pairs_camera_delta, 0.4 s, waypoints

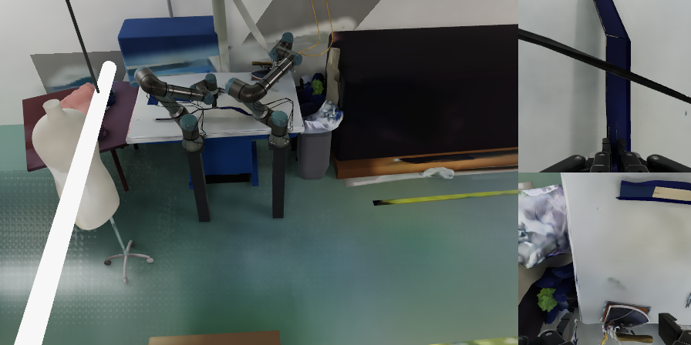R 178 -784 3068, -3 29 96, -100 4 -4, 88. L -329 -495 3218, 2 51 86, -4 -86 51, 9. Camera 2011, -2 -71 -70

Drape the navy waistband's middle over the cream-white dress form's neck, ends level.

L: position x=-95 y=-142 z=-70 rotation rx=+1.1 ry=-1.8 rz=-2.8 grip=-9
